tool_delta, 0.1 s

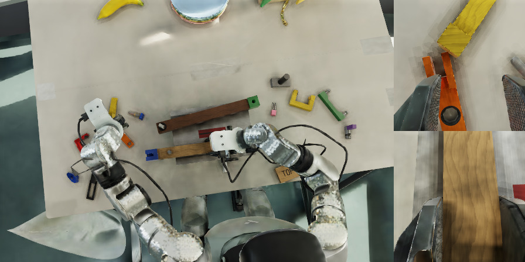R 35 752 73, -76 64 -11, -13 1 99, 30. L -244 780 156, -16 88 45, 86 -9 50, 37. Camera 833, 0 99 16, 100 0 0

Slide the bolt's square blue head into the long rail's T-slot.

R500500500500500500470 L498504500509494481499
